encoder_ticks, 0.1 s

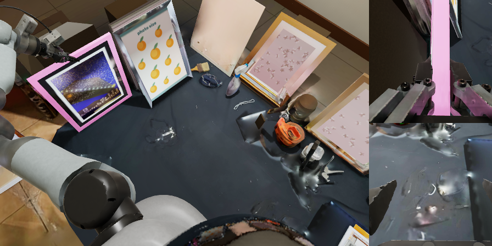R joints -110 72 27 122 10 -14 4, 303 -212 265, 81 11 -58, 15 -99 2, 92. L joints 134 -23 -104 -44 -37 15 72, 169 865 459, 56 0 -83, 1 -100 0, 14. Camera 79 64 1224, 28 32 -90, 75 -66 0
797,2867,2352,3440,2167,1890,2097,92,3572,1788,862,1550,1624,2222,2869,14

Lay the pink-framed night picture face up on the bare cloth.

797,2867,2352,3440,2167,1890,2097,92,3613,1790,839,1546,1589,2219,2866,0
